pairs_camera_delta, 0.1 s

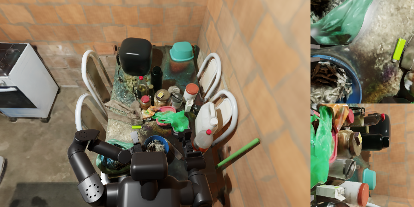R 181 164 1273, -17 -67 72, 99 -13 11, 107. L -96 335 1245, 3 23 97, 95 -32 5, 14. Camera 1379, 2 -55 -84

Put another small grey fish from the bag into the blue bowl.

L: position x=-32 y=+15 z=-4 rotation rx=-0.5 ry=-1.0 rz=+0.0 grip=+1
